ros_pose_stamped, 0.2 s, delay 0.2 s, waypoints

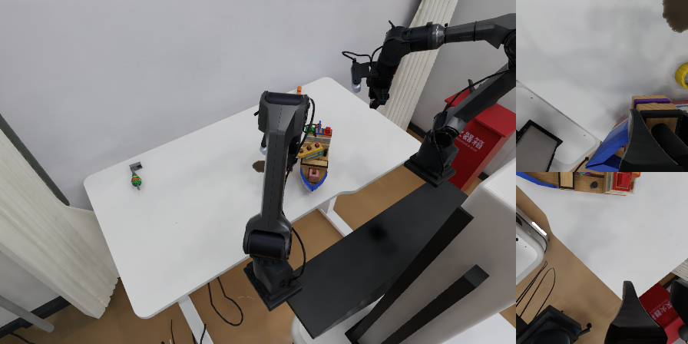R 208 -249 307, 14 -15 -98, 75 -63 20, 38. L 272 15 121, 0 0 -100, 68 -73 0, 31. Camera -257 508 932, 53 -37 -77, -57 -82 0
right_pose: {position: {x: 0.2081, y: -0.2493, z: 0.3070}, orientation: {x: 0.903, y: 0.416, z: 0.031, w: 0.099}}
right_gripper: {position: 0.0377}
left_pose: {position: {x: 0.2722, y: 0.0155, z: 0.1208}, orientation: {x: -0.931, y: -0.364, z: 0.002, w: 0.000}}
left_gripper: {position: 0.0308}

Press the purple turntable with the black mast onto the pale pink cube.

right_pose: {position: {x: 0.2081, y: -0.2497, z: 0.3068}, orientation: {x: 0.903, y: 0.416, z: 0.030, w: 0.100}}
right_gripper: {position: 0.0369}
left_pose: {position: {x: 0.2394, y: -0.0226, z: 0.1458}, orientation: {x: -0.935, y: -0.354, z: 0.003, w: -0.005}}
left_gripper: {position: 0.0000}
